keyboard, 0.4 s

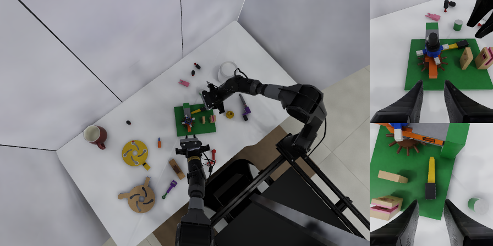R 113 948 281, -39 91 -13, -37 -3 93, 33. L 26 923 116, -9 62 78, 99 -1 12, 28. Camera 1022, 0 98 20, 100 0 0

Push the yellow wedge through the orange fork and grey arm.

R> x1
